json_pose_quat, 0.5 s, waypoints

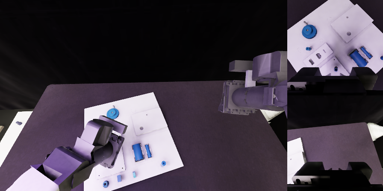R 362 -315 169, 56 -11 -82, -18 -98 1, 21. L 261 109 52, 40 -20 -90, -47 -88 -1, 29. Camera 166 -20 565, 58 -2 -81, -7 -100 -3
{"right": {"position": [0.362, -0.315, 0.169], "rotation": [0.030, 0.950, -0.086, 0.299], "gripper": 0.021}, "left": {"position": [0.261, 0.109, 0.052], "rotation": [0.049, 0.945, -0.235, 0.221], "gripper": 0.029}}

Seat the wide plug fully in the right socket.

{"right": {"position": [0.362, -0.314, 0.169]}, "left": {"position": [0.184, 0.087, 0.069], "rotation": [-0.013, 0.974, 0.056, 0.217], "gripper": 0.034}}
